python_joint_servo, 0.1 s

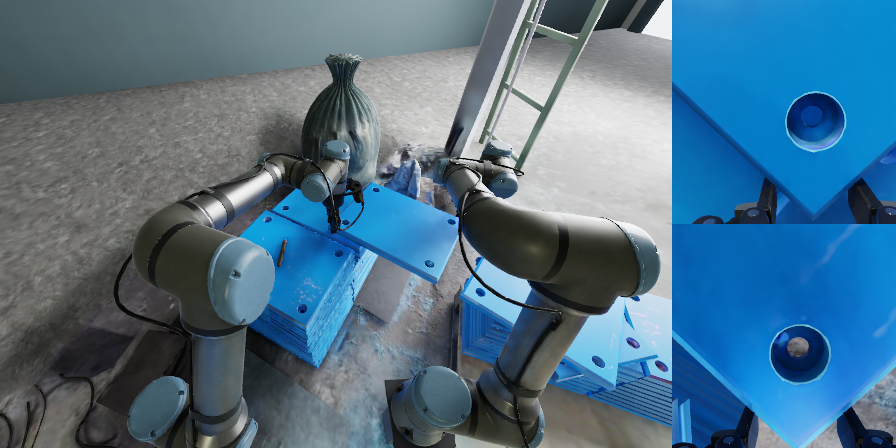R joints -104 -112 -87 -74 91 -113, 567 -574 479, -5 5 -100, 99 16 -4, 55. L joints -115 -116 -79 -77 92 55, 544 -81 501, -3 2 -100, -98 -18 3, 50. Camera -126 -62 1236, 68 -3 -73, -4 -100 1
right.servo_j([-1.807, -1.963, -1.525, -1.287, 1.580, -1.976])
right.gripper.move(0.055)
left.servo_j([-1.999, -2.026, -1.379, -1.348, 1.602, 0.962])
left.gripper.move(0.050)

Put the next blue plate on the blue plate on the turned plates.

right.servo_j([-1.829, -1.950, -1.534, -1.288, 1.587, -2.001])
right.gripper.move(0.020)
left.servo_j([-2.025, -2.025, -1.373, -1.342, 1.593, 0.940])
left.gripper.move(0.014)
